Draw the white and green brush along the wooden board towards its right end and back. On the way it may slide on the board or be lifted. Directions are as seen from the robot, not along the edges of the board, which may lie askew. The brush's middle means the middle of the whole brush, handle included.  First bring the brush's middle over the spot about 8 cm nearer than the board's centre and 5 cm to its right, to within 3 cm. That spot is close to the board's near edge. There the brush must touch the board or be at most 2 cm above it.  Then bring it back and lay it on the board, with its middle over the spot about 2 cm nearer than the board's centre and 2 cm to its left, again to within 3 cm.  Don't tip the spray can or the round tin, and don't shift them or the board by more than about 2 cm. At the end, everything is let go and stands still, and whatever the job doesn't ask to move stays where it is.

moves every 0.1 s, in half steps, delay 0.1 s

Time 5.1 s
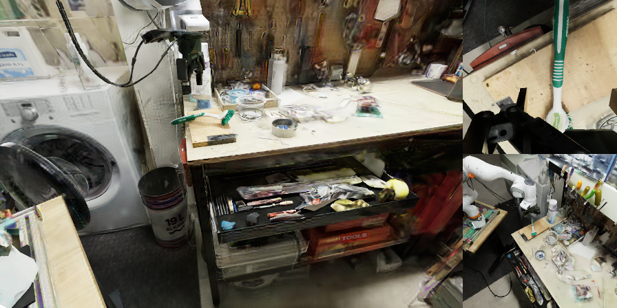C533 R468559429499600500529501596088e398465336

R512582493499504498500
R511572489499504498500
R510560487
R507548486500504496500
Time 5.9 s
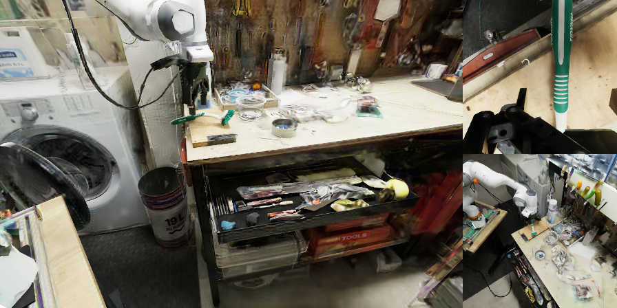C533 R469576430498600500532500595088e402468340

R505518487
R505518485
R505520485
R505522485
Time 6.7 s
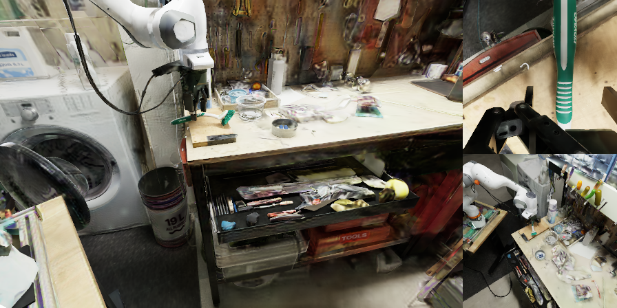C533 R469580429498600501533500594066e403469340

R505504487498500494460
R505502487498498494460
R504502488498498494460
R502500488498498496462
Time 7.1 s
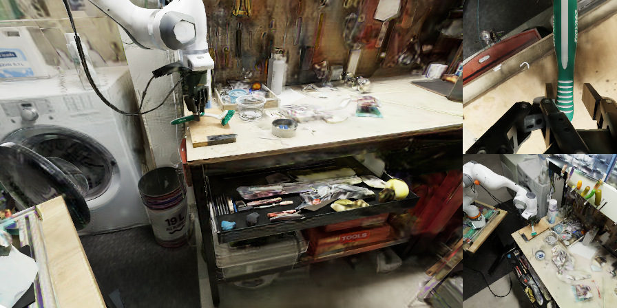C533 R470581429499600500533500594028e403469340

R501498491499500498472
R500494494499500498481
R500494494499500498481
R498494496500500500481
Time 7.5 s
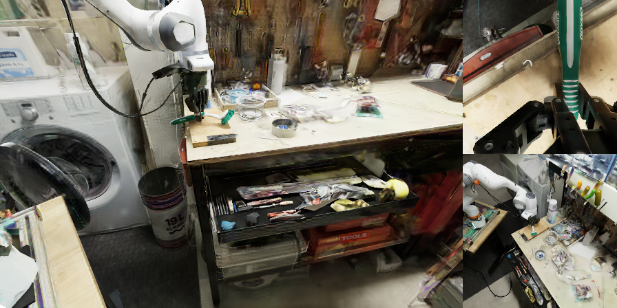C533 R470581428500600500533500595018e403469340

R497496499
hold
hold
hold
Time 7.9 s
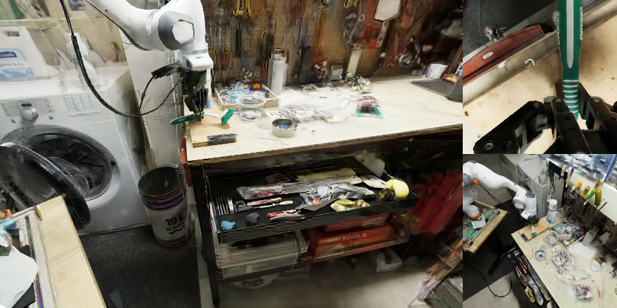C533 R470581428500600500533500595018e402468340

hold
R501494497
R501486493
R507484469
R509486444
R510490420
R512494404
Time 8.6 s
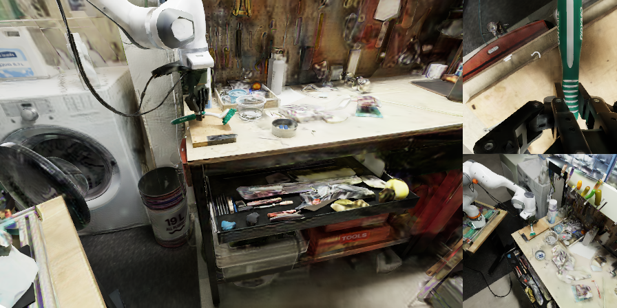C533 R472579422501600499534501594018e401467337

R508496421
R503502429503496503490
R501506439505494502490
R499506455505494502490
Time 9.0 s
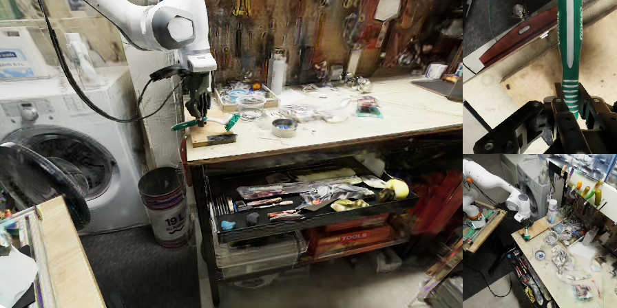C533 R474579410501600498535502594018e398464332

R498502468505494502490
R497498493504496505490
R494496511504496505490
R490494543506496504490
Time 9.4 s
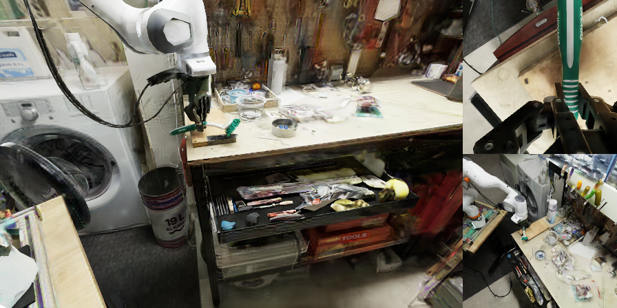C533 R474580406501600498535502594018e397463331

R484492572504496505490
R482492592504496505490
R485496599
R489504589
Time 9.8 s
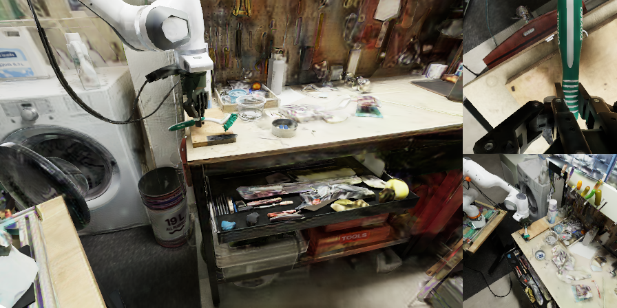C533 R471578414503600500532499595018e397463332

R495508571500500506490
R500510558499500507490
R501510549498502505490
R501508545
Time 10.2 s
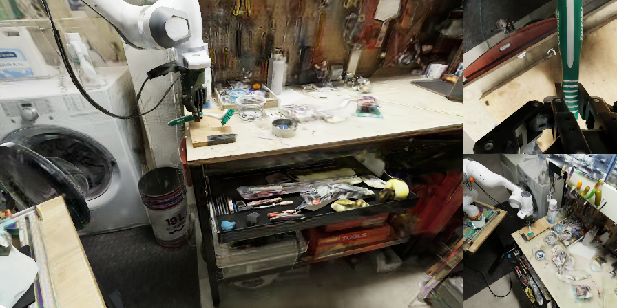C533 R470578422502600501532499595018e399465336

R500508541
R500508537
R502506530
R502512525
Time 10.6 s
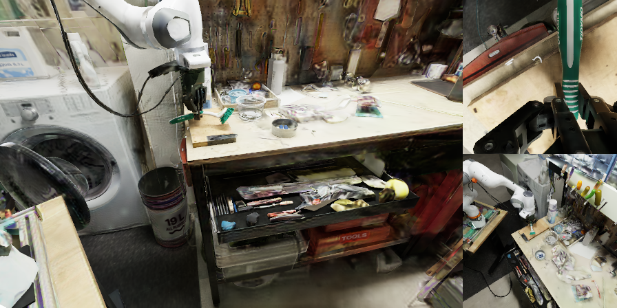C533 R469579426502600501533499594018e400467338

R503516523
R504516520
R505514517
R505510517
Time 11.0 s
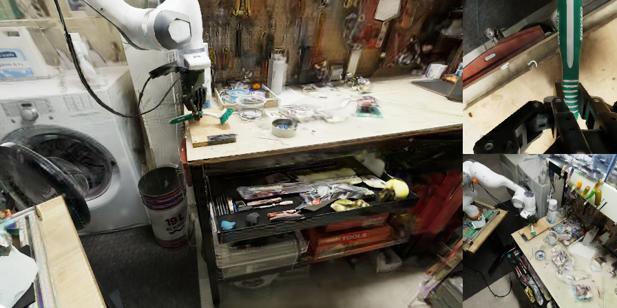C533 R469580427501600501533499594018e401467339

R506506515
R506504515
R505504513
R505506511
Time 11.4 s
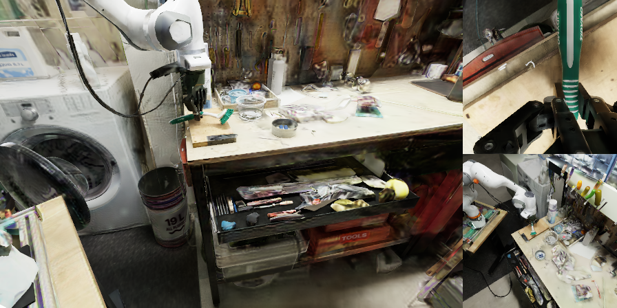C533 R469580428501600500533499594018e402468340

R503506507
R503504503
hold
R501498497
